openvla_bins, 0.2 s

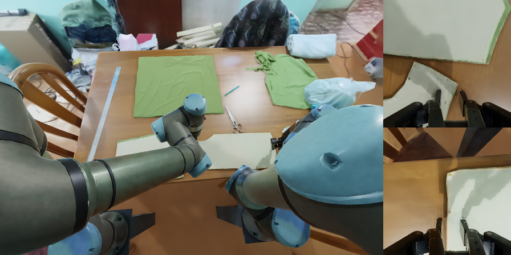R 419 98 779, -3 44 90, -100 -1 -3, 30. L 2 62 791, -3 44 90, -22 -88 43, 31. Camera 757, 3 -44 -90

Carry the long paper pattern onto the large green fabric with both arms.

128 129 129 128 128 128 88 128 128 128 128 128 128 90
